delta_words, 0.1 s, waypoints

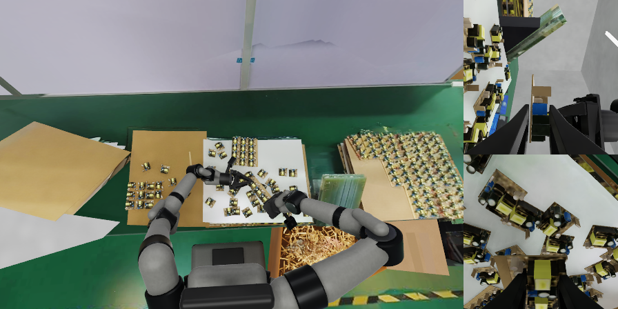R 177 1064 235, -16 96 22, -79 1 -62, 23. L 93 1074 342, 99 -3 -11, -3 -100 2, 16. Camera 1163, 1 91 40, 100 -1 0

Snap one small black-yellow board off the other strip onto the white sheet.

R right 9 up 9 near 12 cw 1 close 23 L left 2 down 1 tipaway 0 close 16
